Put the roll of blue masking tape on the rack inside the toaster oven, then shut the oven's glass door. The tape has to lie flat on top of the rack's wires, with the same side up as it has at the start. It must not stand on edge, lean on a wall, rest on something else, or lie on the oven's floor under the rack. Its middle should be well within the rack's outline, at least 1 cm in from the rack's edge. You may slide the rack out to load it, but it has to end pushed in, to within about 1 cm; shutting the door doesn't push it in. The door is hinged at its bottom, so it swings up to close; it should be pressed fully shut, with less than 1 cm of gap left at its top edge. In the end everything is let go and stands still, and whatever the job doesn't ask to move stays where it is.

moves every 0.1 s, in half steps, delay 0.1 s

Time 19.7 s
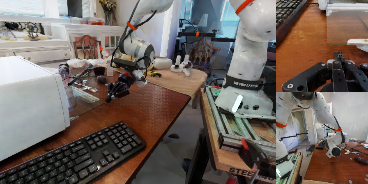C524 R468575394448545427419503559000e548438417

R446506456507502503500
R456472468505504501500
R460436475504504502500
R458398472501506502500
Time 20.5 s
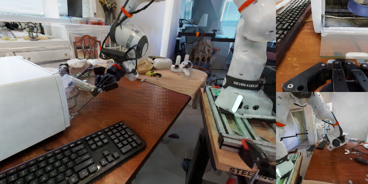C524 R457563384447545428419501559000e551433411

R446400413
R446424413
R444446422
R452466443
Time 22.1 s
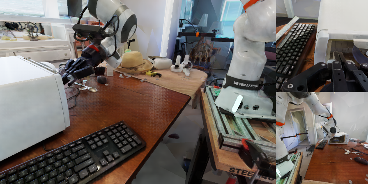C524 R440541357449545427418500558000e555427400

R474508495500508500500
R477508497500506500500
R478508499502506499500
R479508501502506499500
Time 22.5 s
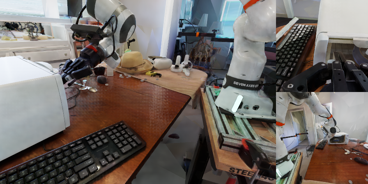C524 R439541356449545427418500558000e554428399

R481508500502506499500
R485506498
R486504497
R490500494
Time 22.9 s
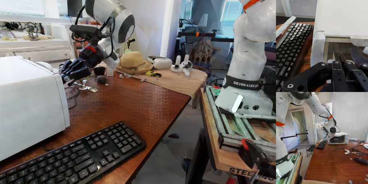C524 R438542356448546429419500559000e554428399

R491498493
R493498492
R493496492
R493496492
R493496492
R493496492
R493496492
R493496492
R493496492
R503494505
R512490516
R532480539498500501540
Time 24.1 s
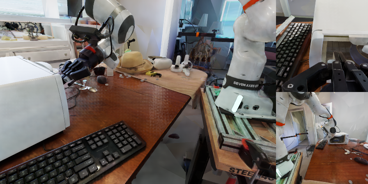C524 R438543357447546429420500560000e554428400

R553468562498500501540
R578452579498498501540
R601436584498496501540
R605436575498494501540
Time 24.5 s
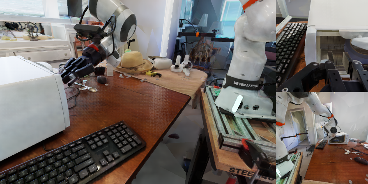C524 R439540364445546430422500562024e556426401

R603440560500494500540
R586456535499494498540
R572472515499494498538
R559484505499492498529
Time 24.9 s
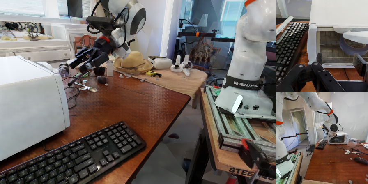C524 R446534373444545431422499562059e564421403

R550490503499492498520
R544492504499494498511
R543492505499494498500
R536490506
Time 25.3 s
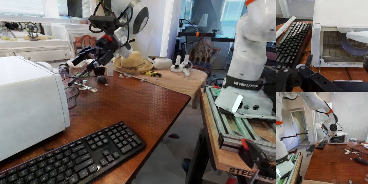C524 R448533372445545430421499562084e566420403

R528492504
R515494502
R506498499
hold
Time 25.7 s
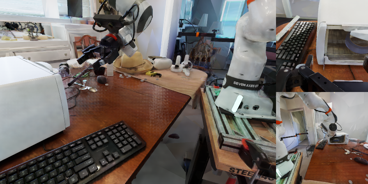C524 R453532373446545429420500560084e569418403

R496504498
R495504499
R495504499
R495504499
R495504499
R496504500
R494504501
R494504501
R494504501
R494504501
R494502501
R494502501
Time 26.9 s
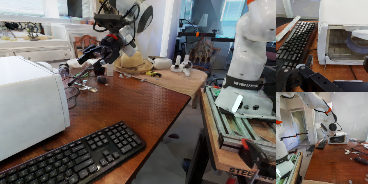C524 R454532373447545429420500560084e569418402

R497500502
hold
hold
hold
